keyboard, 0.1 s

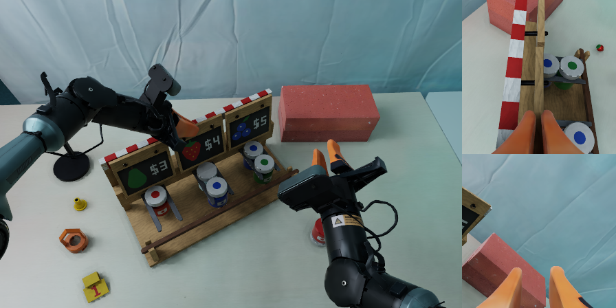R 162 469 353, 0 3 100, 70 -71 2, 23. L -81 530 457, 70 65 30, 50 -14 -85, 7. Camera 746, 0 80 60, 100 0 0

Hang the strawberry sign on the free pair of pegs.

L> w1 x7
